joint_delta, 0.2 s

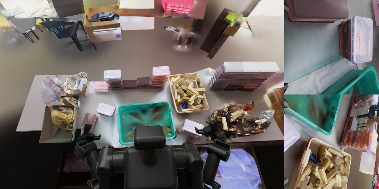R joints 40 -11 -54 -140 -7 43 67, 259 -433 295, 75 32 -58, 40 -92 0, 107. L joints 30 9 37 -129 -30 46 -74, 258 438 162, 52 -21 -82, -36 -93 1, 107. Camera -41 34 1436, 46 -2 -89, -5 -100 -1

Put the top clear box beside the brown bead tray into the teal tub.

R506495498501500500499500
